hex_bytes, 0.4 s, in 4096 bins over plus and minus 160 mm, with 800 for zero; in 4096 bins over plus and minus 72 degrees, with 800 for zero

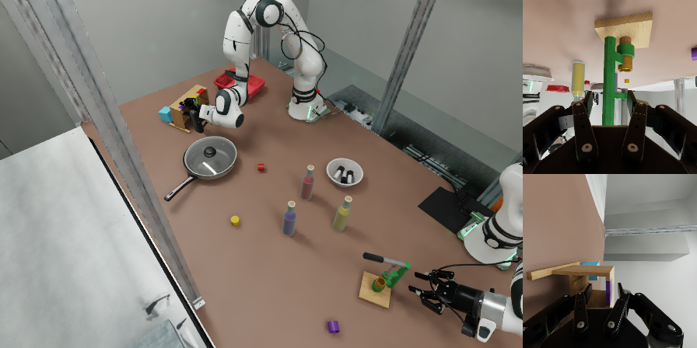R -400 977 1280, -86 16 48, -15 -99 7, 58. L 485 955 368, -70 46 55, -60 3 -80, 51. Camera 1100, 0 76 65, 100 0 0

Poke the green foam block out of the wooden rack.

69A7C56608008008005798008008008008008006E5
